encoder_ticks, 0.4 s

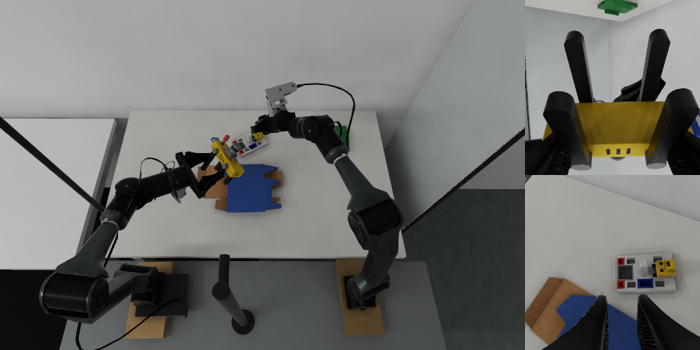R joints 22 105 -96 24 46 -18, 436 -12 246, 47 50 -73, 55 -81 -21, 24. L joints -7 64 -37 90 -51 108, 271 117 271, 53 -81 -24, 84 54 0, 68. Camera -160 -27 1014, 48 1 -88, 3 -100 0
2297,3238,961,2322,2566,1843,24,1964,2777,1628,3069,1465,3279,68

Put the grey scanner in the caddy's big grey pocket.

2298,3107,1037,2482,2641,1904,44,1964,2777,1628,3069,1465,3279,40
